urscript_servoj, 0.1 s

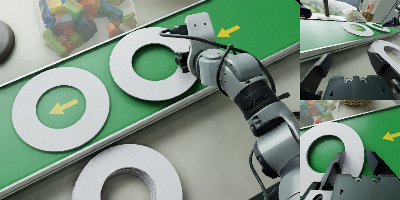R joints -51 -39 12 38 55 46 -19, 435 -283 60, 71 -20 -67, -27 -96 0, 49. L joints 3 27 11 -10 -26 23 -38, 305 164 51, 80 -53 -28, -50 -85 19, 83. Camera 64 26 673, 44 -25 -86, -49 -87 0
servoj([-0.8862, -0.6870, 0.2040, 0.6572, 0.9569, 0.7980, -0.3385]) # right
rq_move(106) # right
servoj([0.0561, 0.4770, 0.1894, -0.1687, -0.4541, 0.4061, -0.6665]) # left
rq_move(0) # left

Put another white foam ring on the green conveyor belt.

servoj([-0.8847, -0.6731, 0.2153, 0.6781, 0.9401, 0.7646, -0.3237]) # right
rq_move(136) # right
